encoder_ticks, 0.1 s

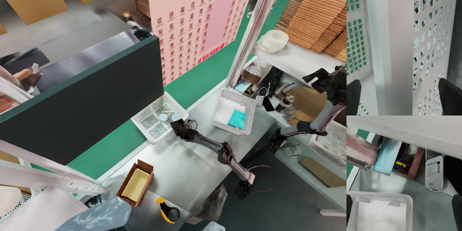R joints -57 74 139 -87 -1 27, 130 -394 498, 52 -77 -38, -83 -35 -43, 87. L joints 12 145 135 -34 34 101, 660 304 129, 70 -42 -58, -62 4 -78, 68. Camera 255 707 1260, 36 -36 -86, -71 -70 -1
1400,2890,3629,1055,2035,2356,87,2187,3695,3580,1662,2429,3202,68

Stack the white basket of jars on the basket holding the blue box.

1400,2890,3629,1055,2035,2356,87,2187,3695,3580,1663,2429,3202,59
